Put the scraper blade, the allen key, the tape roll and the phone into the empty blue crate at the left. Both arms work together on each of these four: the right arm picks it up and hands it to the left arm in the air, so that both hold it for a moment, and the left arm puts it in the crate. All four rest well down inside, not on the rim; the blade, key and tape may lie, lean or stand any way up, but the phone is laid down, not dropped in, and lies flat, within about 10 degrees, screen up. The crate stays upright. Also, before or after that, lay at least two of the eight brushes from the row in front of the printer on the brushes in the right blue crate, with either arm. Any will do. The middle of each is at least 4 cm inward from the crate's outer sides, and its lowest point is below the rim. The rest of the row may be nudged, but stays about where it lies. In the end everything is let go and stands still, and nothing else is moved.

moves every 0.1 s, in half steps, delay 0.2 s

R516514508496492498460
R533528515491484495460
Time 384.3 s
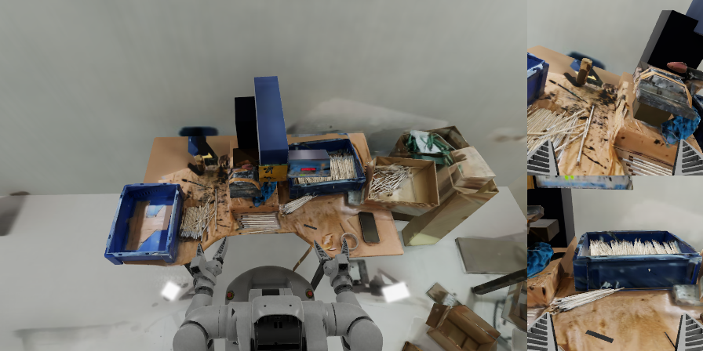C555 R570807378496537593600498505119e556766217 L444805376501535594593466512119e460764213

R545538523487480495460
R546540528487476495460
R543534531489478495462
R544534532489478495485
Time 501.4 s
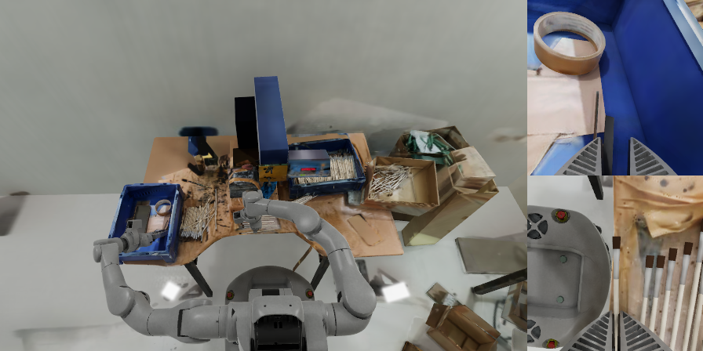C555 R486859409501600500488500599003e545746362 L370854407542573553590462480025e383752303

hold
R504492497502506501500 L498472499
R508486497502510501500 L499446497
R512482499500510500500 L494430495
R510480507502508501500 L496432491
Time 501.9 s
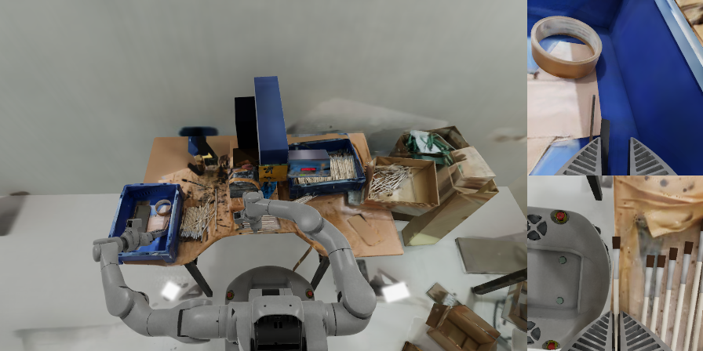C555 R487859408500600500490500600003e546746362 L371848407543572554590462480025e382750301

R506482505502508501500 L496430491
R504486505502506501500 L496458491
R506488505 L496458491
R512486506502504501500 L496438495
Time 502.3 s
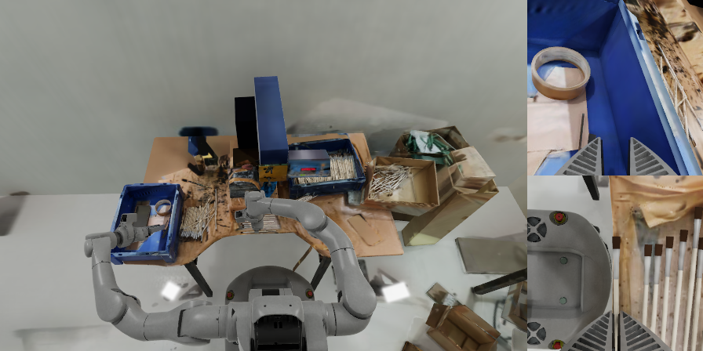C555 R488857409500600501495499600003e548744363 L371835406543573554590462480025e380743297

R514486507503506499500 L496428495
R510488507 L498456495e497490487
R522488509502504501500 L499458493e497494487
R540486514 L502446496
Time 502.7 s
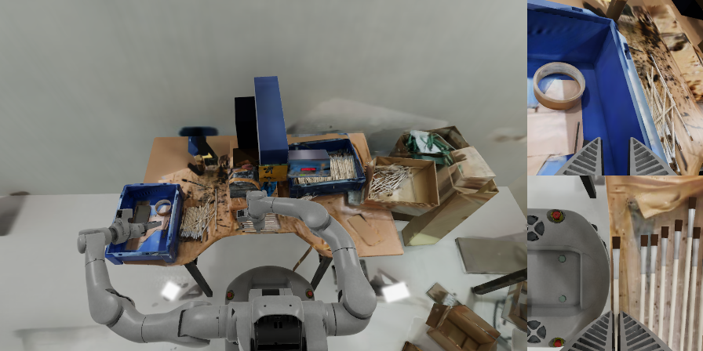C555 R491856409501600502497498600003e552743364 L370824406542573554591463480025e379738294

R553484518504504502500 L499464497
R553484518 L496488498
R553484518504502500500
R553486520
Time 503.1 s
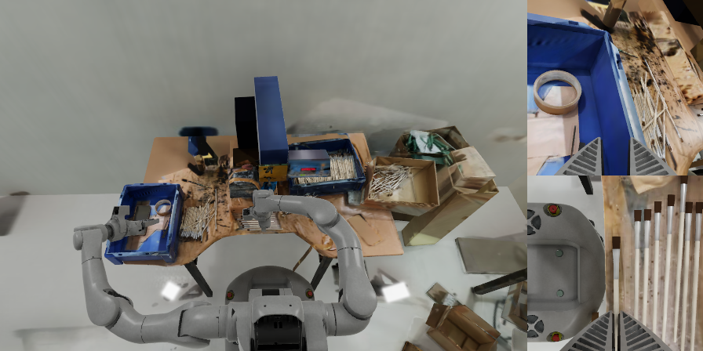C555 R500854411500600503498497600003e559741366 L370817405542573553590462480025e379736293

R556486518
R555484519504502500500 Le500510496
R558478523 Le500512496
R567476523 L503496504
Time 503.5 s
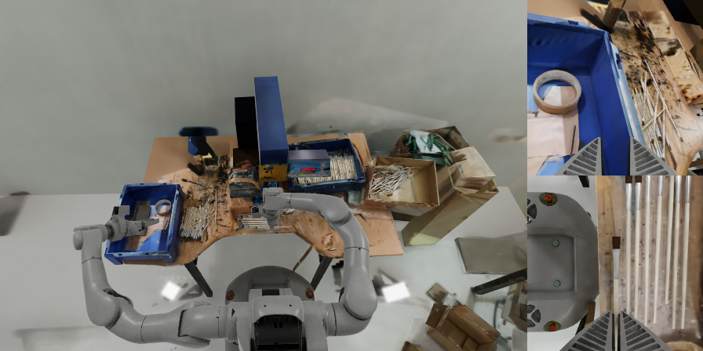C555 R510852414500600505498495600003e569737366 L370818405542574553591463480025e379737293

R570472527504500502500 L501496503
R570470527
R549476518
R546472519504500500500
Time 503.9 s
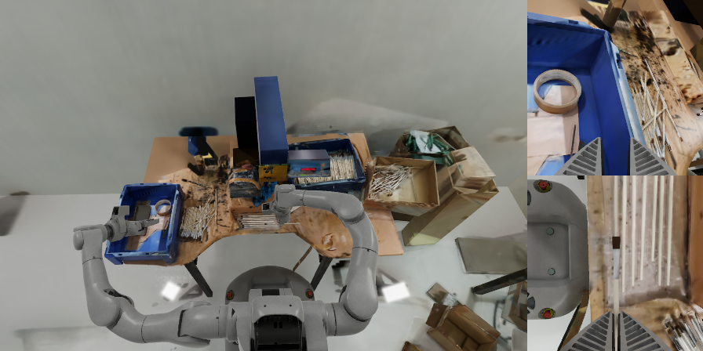C555 R523848417500600506498494600003e580733366 L370817405542573553590462480025e379738293

R557470520
R548474520e539490489
R548472520e540490487
R554470517502500501500
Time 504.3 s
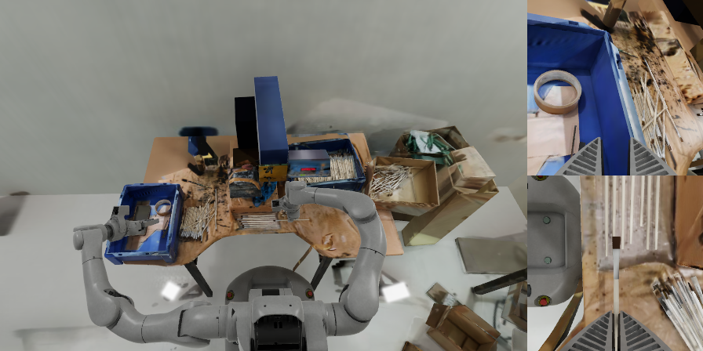C555 R532845420501600507497493600003e587729364 L370817405542573553590462480025e379738293

R545476517
R545472518505500503500
R558470518506498501500
R550474517
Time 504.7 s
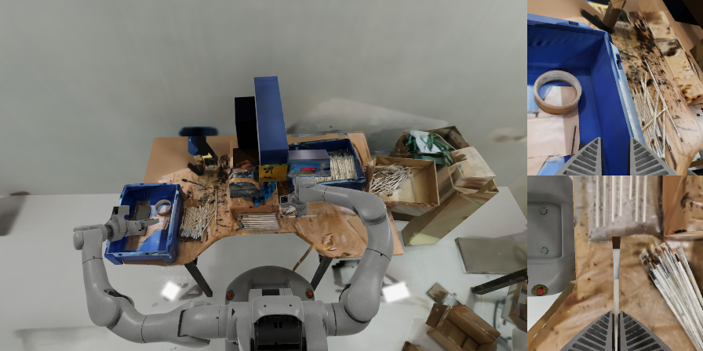C555 R542840423500600509497491600003e595726361 L370817405542573553590462480025e379738293

R546470515506500501500
R557468516508500502500
R546472515505500503500
R546472515508500502500e542498470
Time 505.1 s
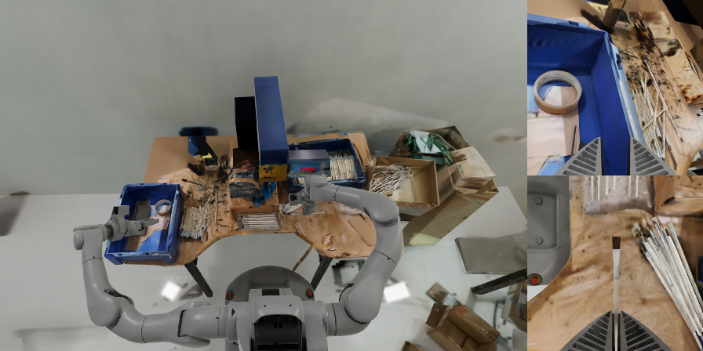C555 R553836425500599512496488599003e603723356 L370817405542573553590462480025e379738293

R557468516510498503500e551498461
R548472511507500504500
R550472512510500503500
R559468512513498502500
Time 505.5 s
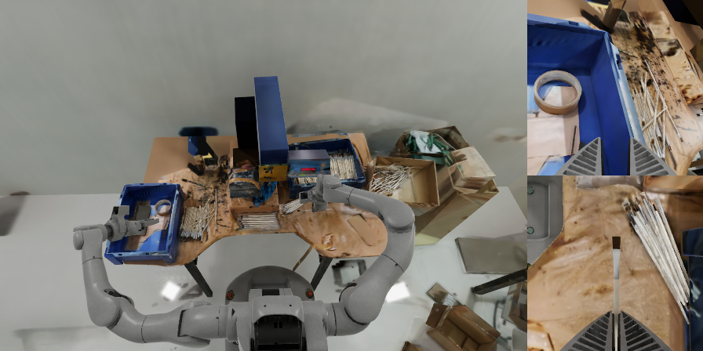C555 R563831427499599517495483598003e612722350 L370817405542573553590462480025e379738293

R550470512511498501500
R549468514512498504500
R558466514516498504500
R549470509513500505500
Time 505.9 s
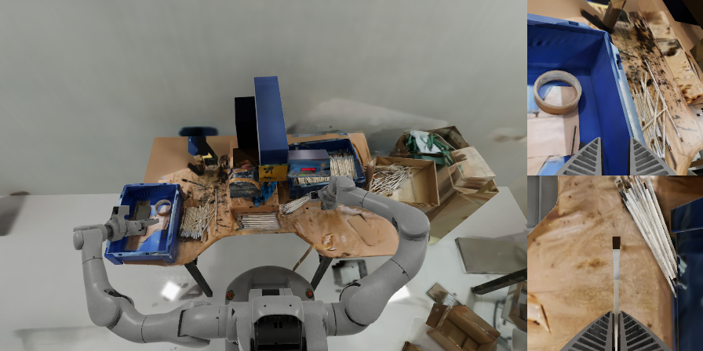C555 R573827429498597523493477597003e619721341 L370817405542573553590462480025e379738293

R547468513514498503500
R559466517517496502500
R547468513515498506500e532524442
R545470523517498506500e526528444
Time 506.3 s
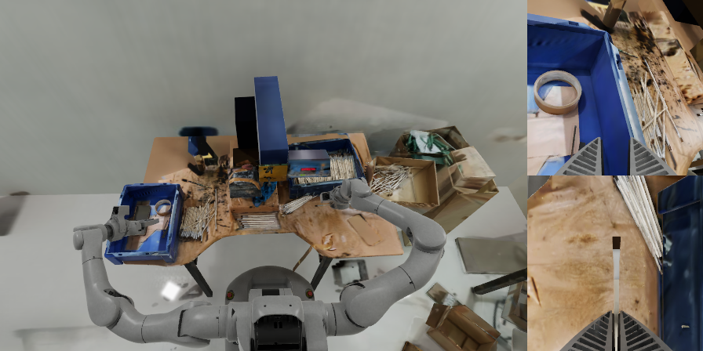C555 R585822430497595532491467594003e627722331 L370817405542573553590462480025e379738293

R552472529520498506500
R546478524516500504500
R542480537516500504500
R542482555521498504500
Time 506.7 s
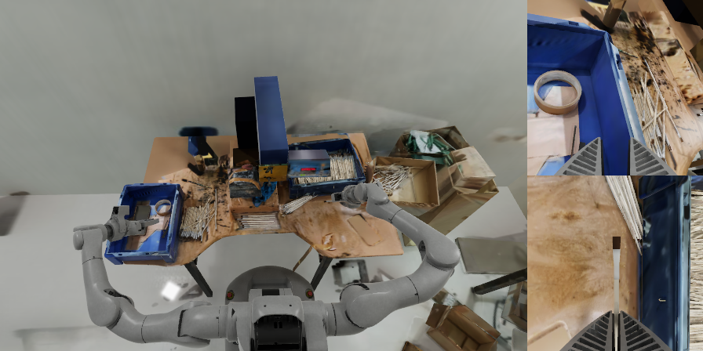C555 R594818435493590542490457590003e631726321 L370817405542573553590462480025e379738293

R530488538514500503500
R521496538512500504500
R517496558514498503500
R512500569514500503500
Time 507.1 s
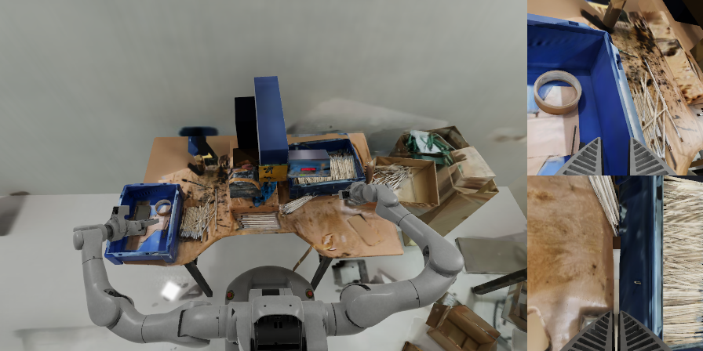C555 R600816443491585552490448585003e632728319 L370817405542573553590462480025e379738293

R502502571514500503500
R496508570514498503500
R492510568513498502500
R489512569511500501500
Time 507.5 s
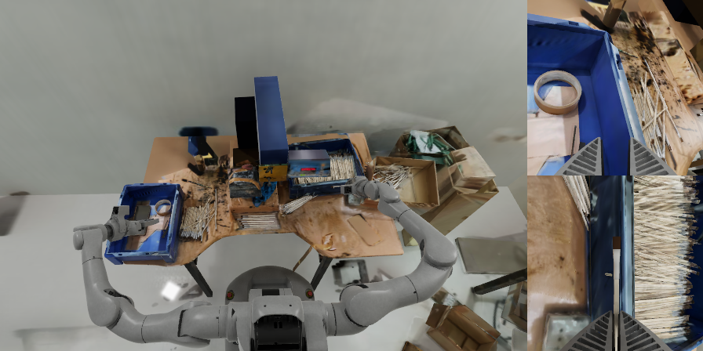C555 R603816457489579560491439579003e630729324 L370817405542573553590462480025e379738293

R489510571513500502500
R489510571512500504500
R489512569510500503500
R488512568511498501500
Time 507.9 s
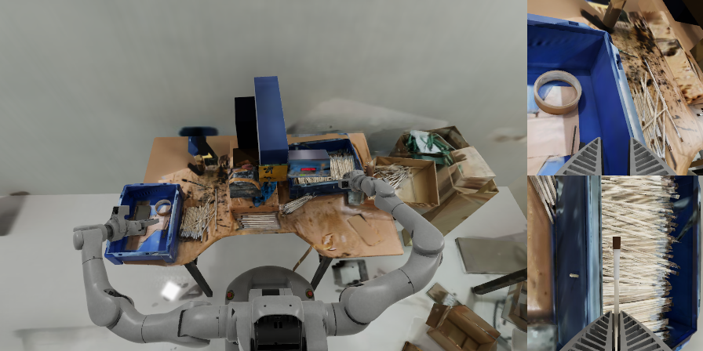C555 R602818469489575566491433574003e626730331 L370817405542573553590462480025e379738293

R486514567512498504500
R484518562510500503500
R484524557508500502500
R482522545508500502500
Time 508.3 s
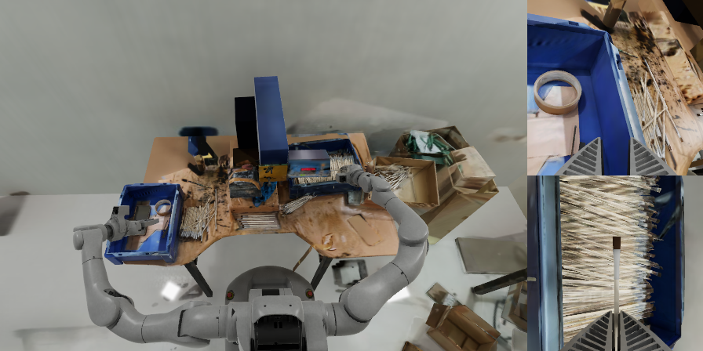C555 R601821484488569571492428568003e619735341 L370817405542573553590462480025e379738293

R484522532
R485522526
R485522526504500502500
R485522521
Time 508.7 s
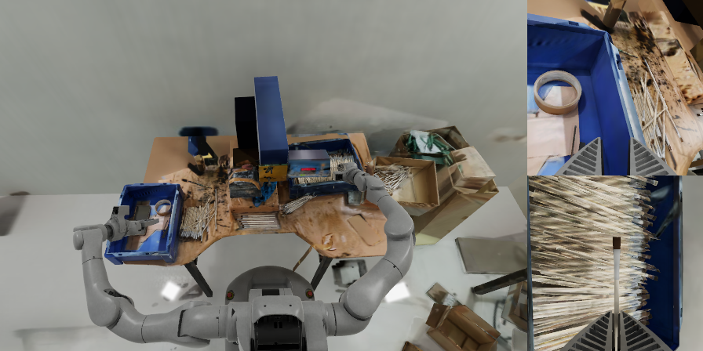C555 R599826490488567573492426566003e614740346 L370817405542573553590462480025e379738293

R486520515
R486514513503500504500
R490504511
R492504507
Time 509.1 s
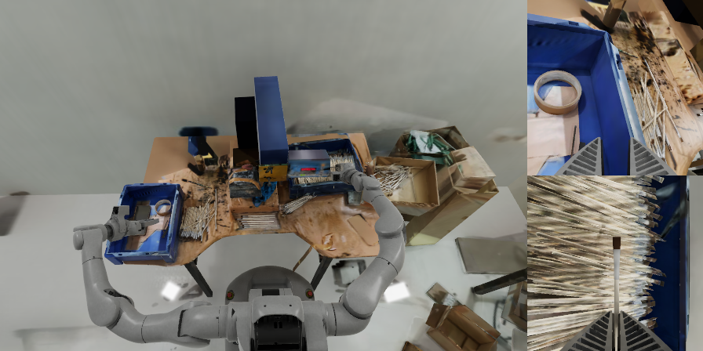C555 R597831493487566574493425565003e609745349 L370817405542573553590462480025e379738293

R493502510
R492502512
R490502511
R491504509
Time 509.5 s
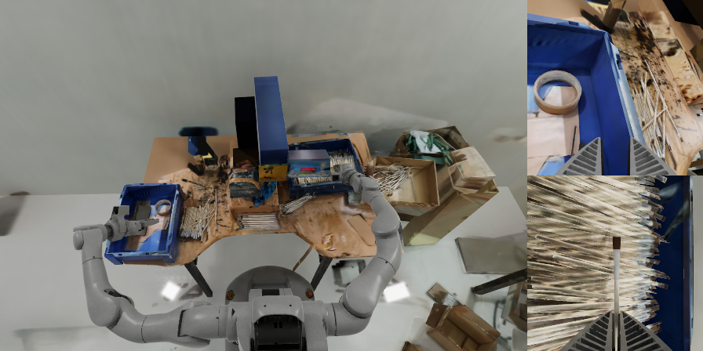C555 R597832494487566574493425565003e607747350 L370817405542573553590462480025e379738293

R491504509504500502500
R494500508
R495496506
R495492504
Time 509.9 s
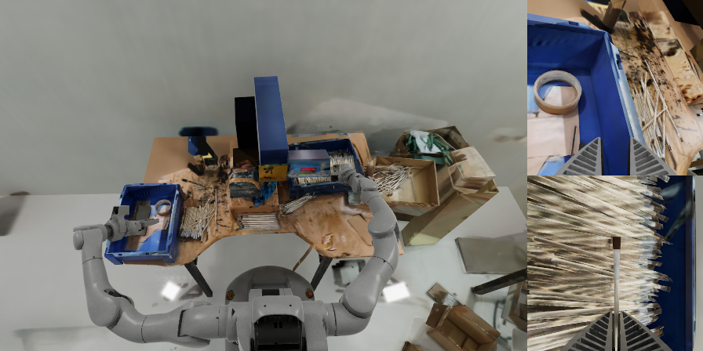C555 R596835495487565575493424565003e605749350 L370817405542573553590462480025e379738293

R495492504
R499490506
R504490506
R502490505
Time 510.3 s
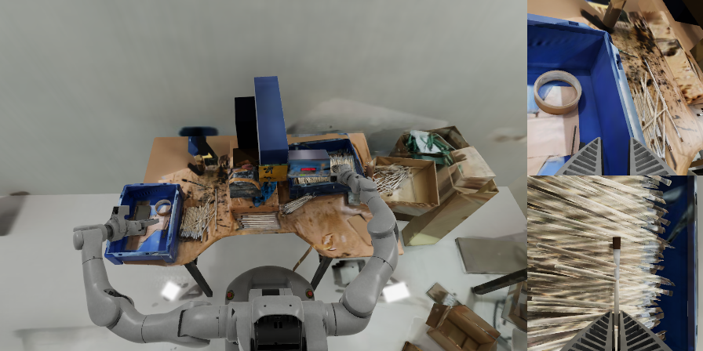C555 R595835495487565575493424565003e605750350 L370817405542573553590462480025e379738293

R499490506
R499490506
R499490506
R500490504
R500490504
R504490506
R504492506
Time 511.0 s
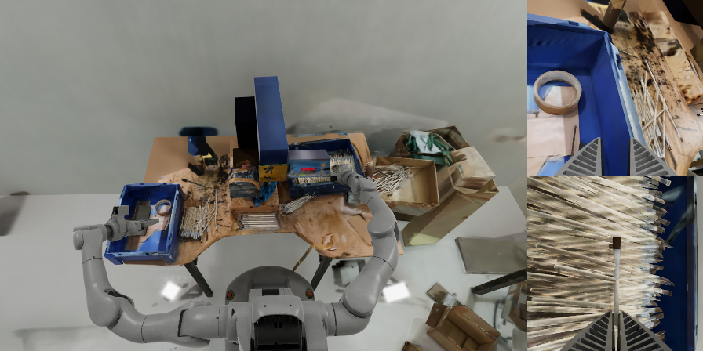C555 R595835495486565575493424565003e605750350 L370817405542573553590462480025e379738293

R502492505
R497492505
R497494505
R498494504
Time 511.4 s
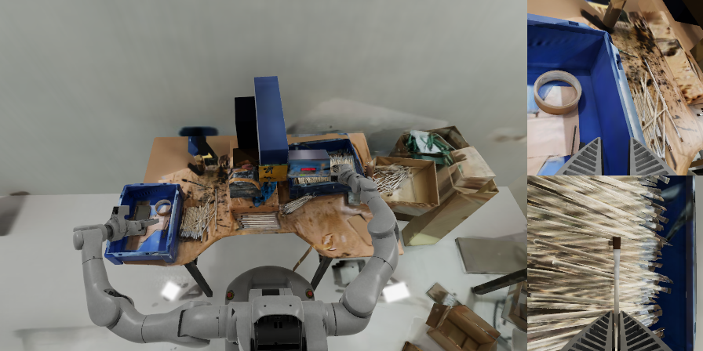C555 R595834495487565575493424564003e605750350 L370817405542573553590462480025e379738293

R498494504
R500494504
R502494505
R498494504
R495496502
R496496503
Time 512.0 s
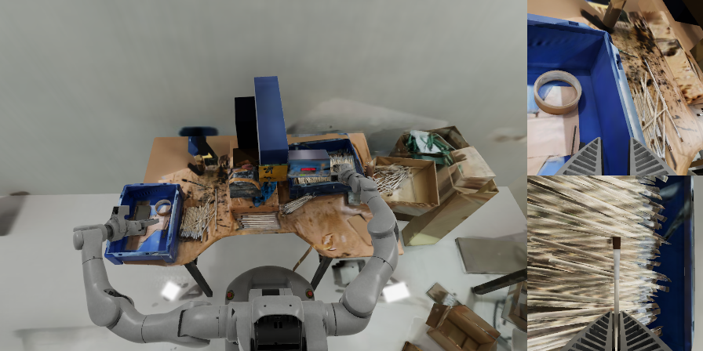C555 R596834496487565575493424564003e605750350 L370817405542573553590462480025e379738293

R503494504
R503494504
R501494503
R499496502
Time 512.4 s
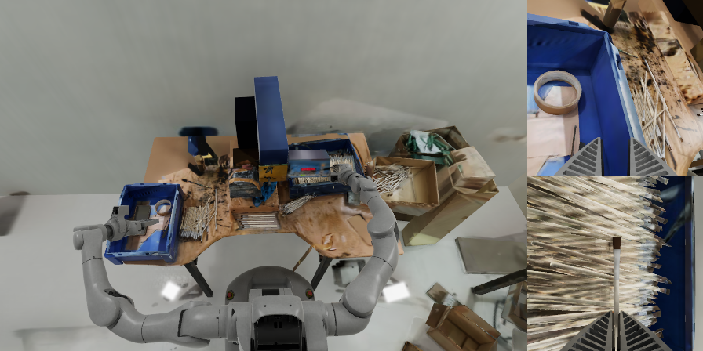C555 R595834495487565575493424564003e605750350 L370817405542573553590462480025e379738293

R499496502
R501494503
R501494503
R501494503
R500494504
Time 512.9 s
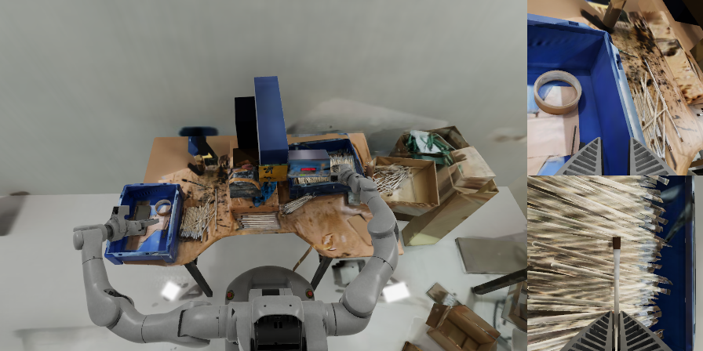C555 R595834495487565575493424565003e605750350 L370817405542573553590462480025e379738293

R502494505
R502494505
R500494504
R498496504
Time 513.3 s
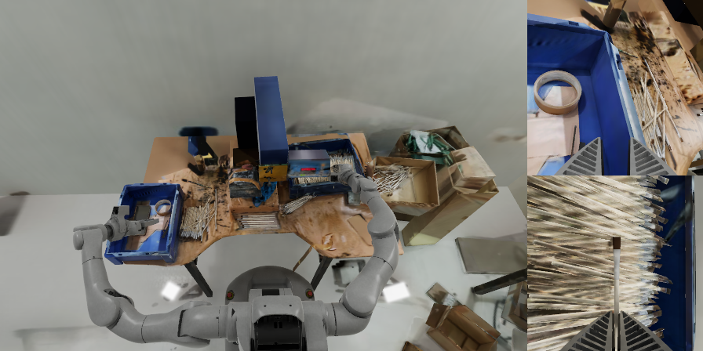C555 R595834495487565575493424564003e605750350 L370817405542573553590462480025e379738293

R498496504
R496496503
R496496503
R496496503
R496496503
R496496503
R499496502500500500514
R499496502500500500508
R499496502
R498496504
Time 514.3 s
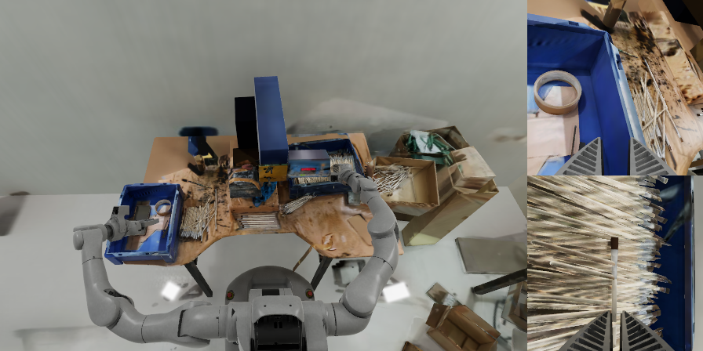C555 R595834495487565575493424564012e605750350 L370817405542573553590462480025e379738293

R499496502
R499496502
R506472488
R518446473497500501500
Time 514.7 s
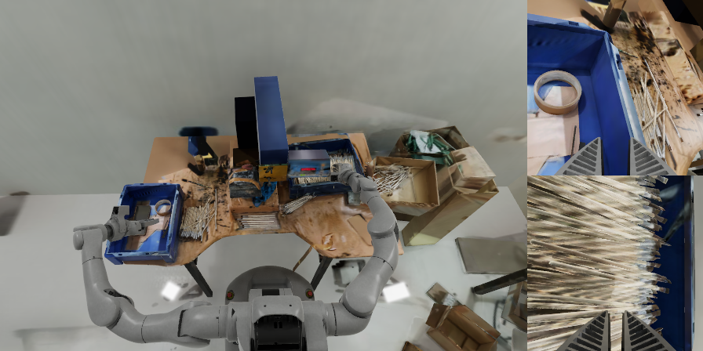C555 R595834495487565575493424564011e607747349 L370817405542573553590462480025e379738293

R533432445494502499500
R533430422491502495500
R528448420491502495500
R519464429494502499500
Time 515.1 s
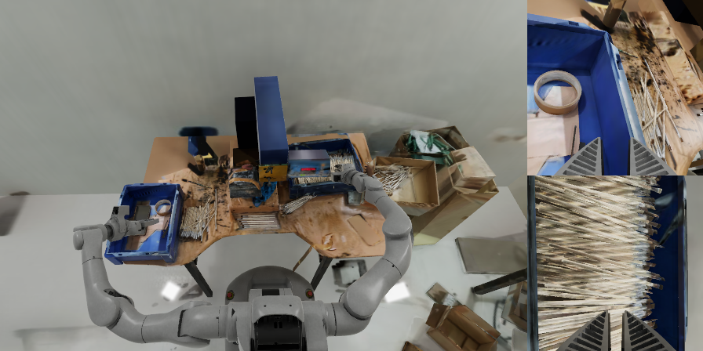C555 R597826487486568572492427568011e615740344 L370817405542573553590462480025e379738293

R514482429492502498500e541490442
R511488456e524500463
R509494455494502499500
R506498436490502497500
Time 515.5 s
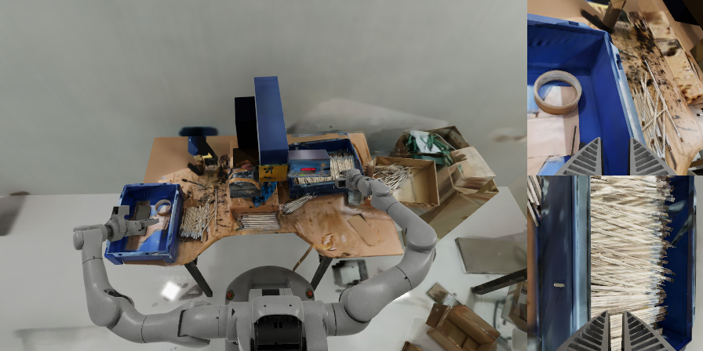C555 R599820472488572568491431572011e626733332 L370817405542573553590462480025e379738293

R504494426490502497500
R505492455
R494496459494502499500
R483504442488502496500
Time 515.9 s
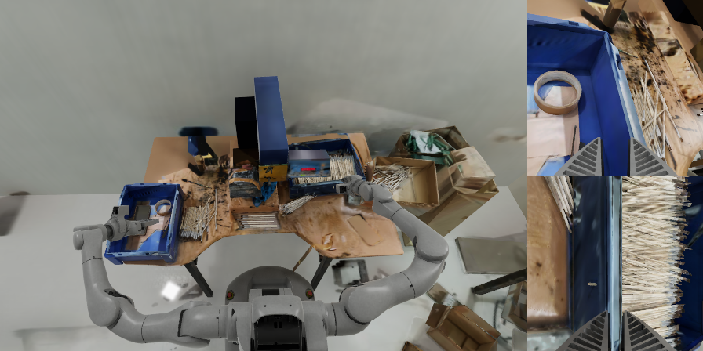C555 R599820461489576564490436576011e629732326 L370817405542573553590462480025e379738293

R475504431487502495500
R485500459492502498500
R476504468494502499500
R460514459489504499500
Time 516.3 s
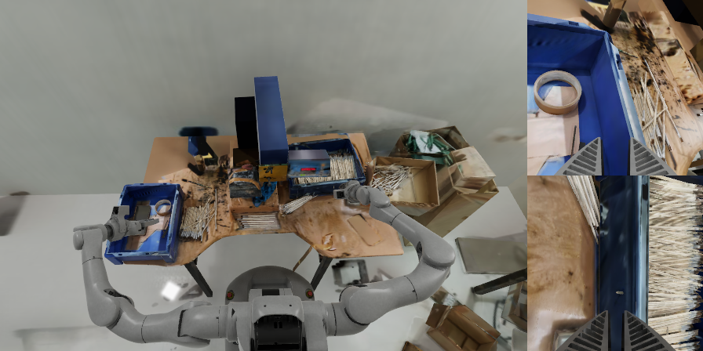C555 R595820450491581558489441580011e631731322 L370817405542573553590462480025e379738293

R447518450485502499500
R465512468490500497500
R460512477492502498500
R446520474489504499500
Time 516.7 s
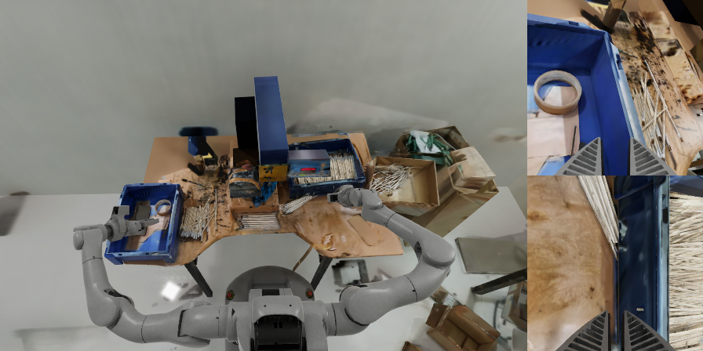C555 R587823442493585552490448585011e630730324 L370817405542573553590462480025e379738293

R431522472487502498500
R455514482492500498500
R456516484492500498500
R443520480489502499500
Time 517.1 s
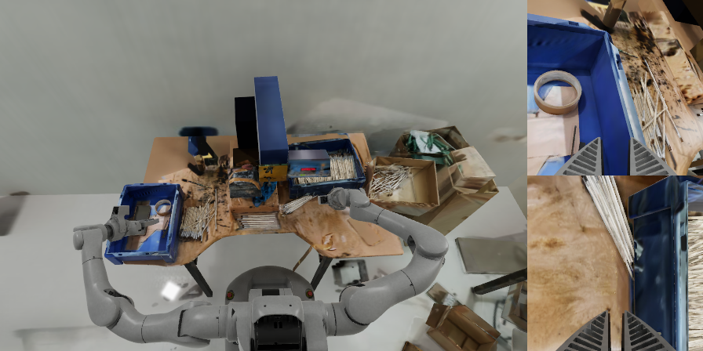C555 R577826437494589546491454588011e626728331 L370817405542573553590462480025e379738293

R430524478487502498500
R454518485492500498500
R456518484492500498500
R445520481489502499500
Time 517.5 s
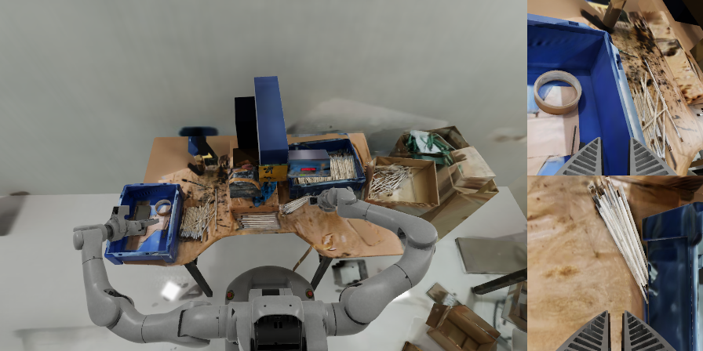C555 R566829433495592539492460591011e621727340 L370817405542573553590462480025e379738293

R432524479487502498500
R458518485492502498500
R456518484492502498500
R445522481489502499500
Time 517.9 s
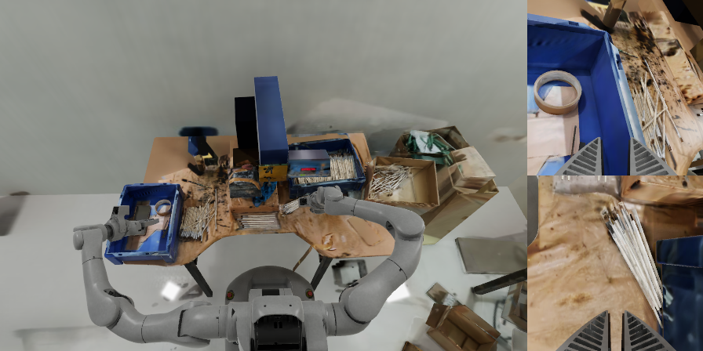C555 R556832430496594533493467594011e614728347 L370817405542573553590462480025e379738293

R431526476487502498500e447528542
R457520483492502498500e465524525
R460526477490500497500
R447524477487502498500
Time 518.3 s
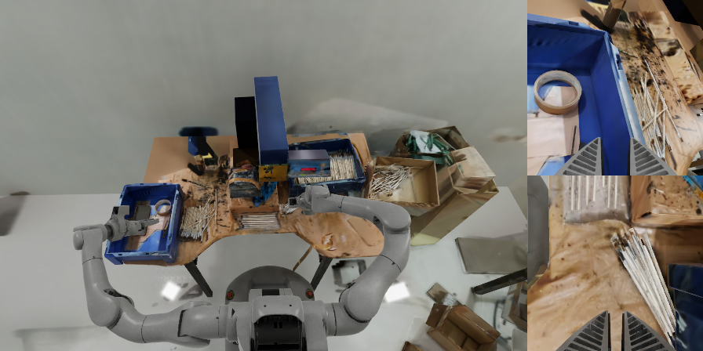C555 R546835427497596528495472596011e607730354 L370817405542573553590462480025e379738293

R430524475487502498500
R455518482492502498500
R455518479492502498500
R444520478489502499500
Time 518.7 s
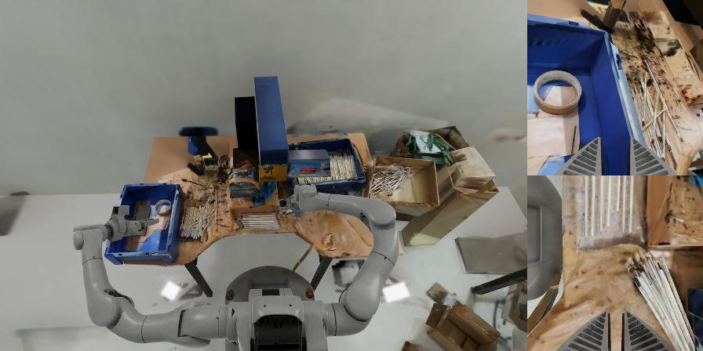C555 R535839423499598520495480598011e596733360 L370817405542573553590462480025e379738293

R429526472487502500500
R454518481491502500500
R453518483492500498500
R442520482489502499500
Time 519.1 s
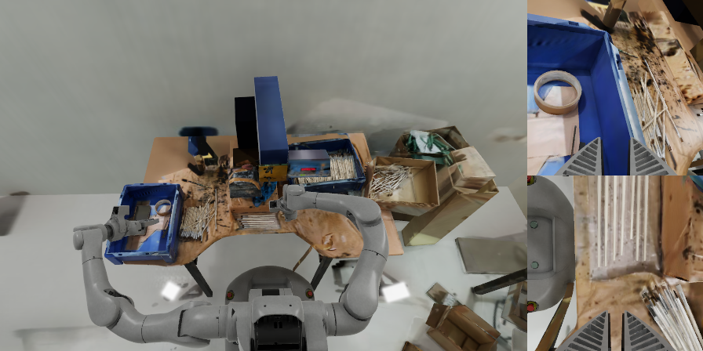C555 R525843419499599514497486599011e586736363 L370817405542573553590462480025e379738293

R426524478487502500500
R453518483492500498500
R448518487494498499500
R438522489493500501500
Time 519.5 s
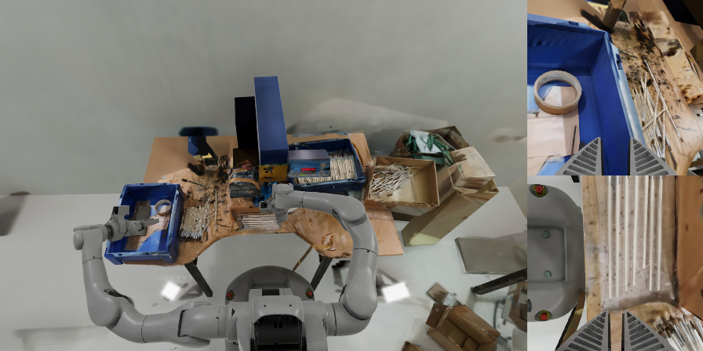C555 R514846417501600508498492600011e574739366 L370817405542573553590462480025e379738293

R425526489493500501500
R448518491
R454516494496498500500
R456516498
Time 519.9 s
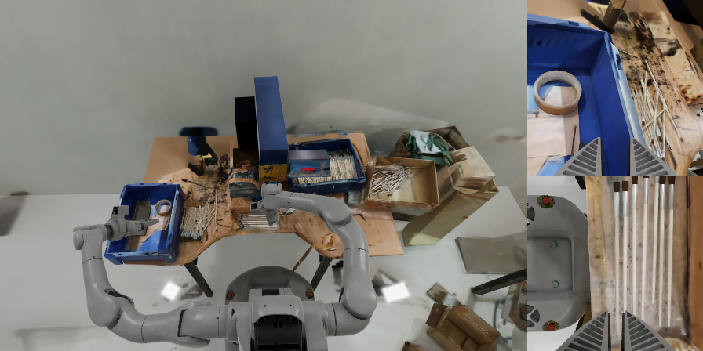C555 R504850415501600503498497600011e563743366 L370817405542573553590462480025e379738293

R455518495496498500500
R466516496
R474514498
R481514497
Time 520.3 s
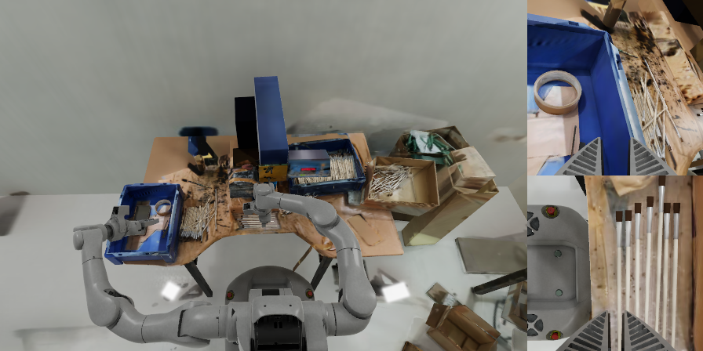C555 R496852415500600501498499600011e554745364 L370817405542573553590462480025e379738293

R486516497
R489514499
R492512498
R494512499
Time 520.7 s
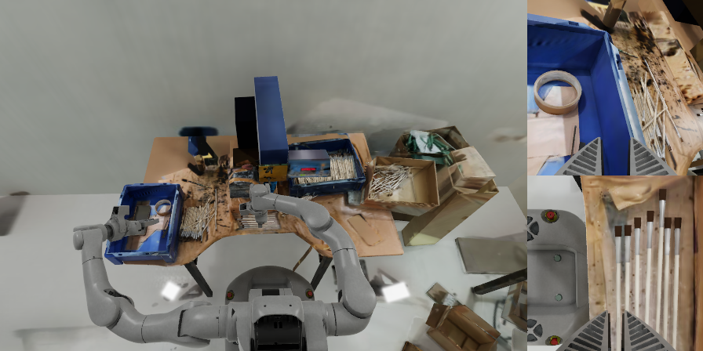C555 R492854415500600501498499600011e550747363 L370817405542573553590462480025e379738293

R494512499
R492512498
R494510499
R498508499
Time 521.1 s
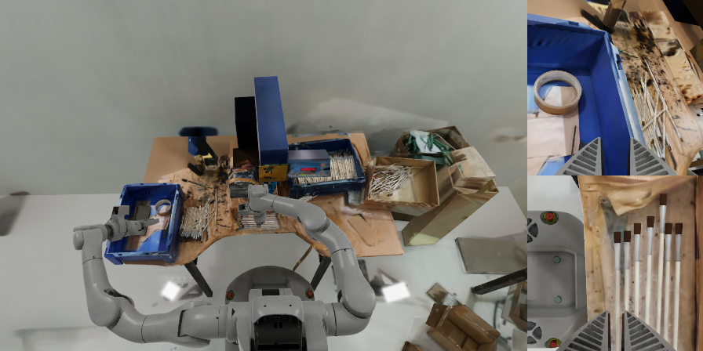C555 R491855416500600501498499600011e547748362 L370817405542573553590462480025e379738293

R501504498
R501504498
R501504498
R503504499
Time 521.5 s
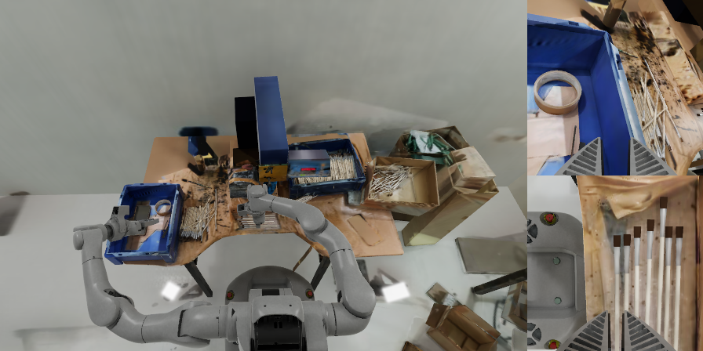C555 R490856416500600501498499600011e546749362 L370817405542573553590462480025e379738293

R504504497
R504504497
R503504499
R504504502
R504504500
R503504499
R503504499
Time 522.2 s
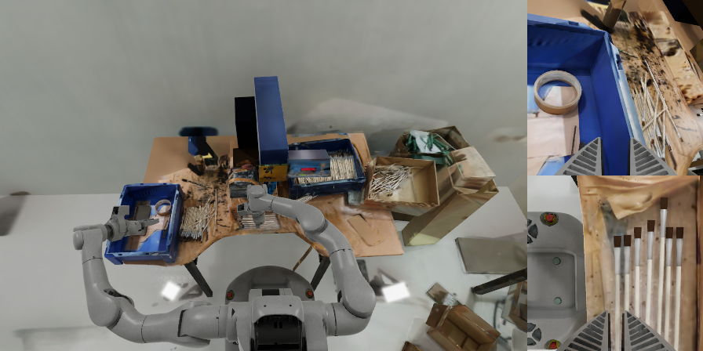C555 R490856416500600501498499600011e546749362 L370817405542573553590462480025e379738293

R504504500
R503504499
R503504499
R503504499
R503504499
R503504499
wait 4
R501504498497500501500
R499508497497502501500
R498510499
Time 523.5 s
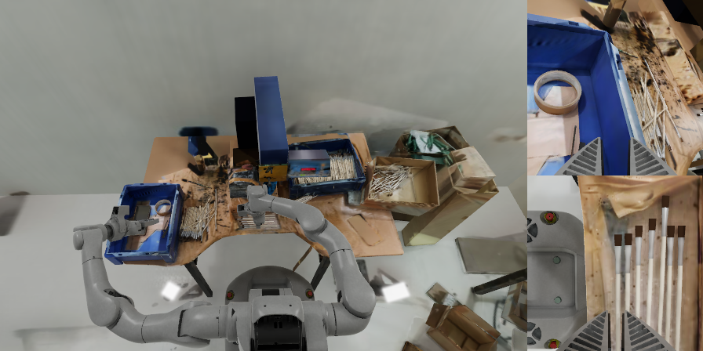C555 R491856415500600500498500600011e546749361 L370817405542573553590462480025e379738293

R498508499
R500506500
R500506500
R499506502
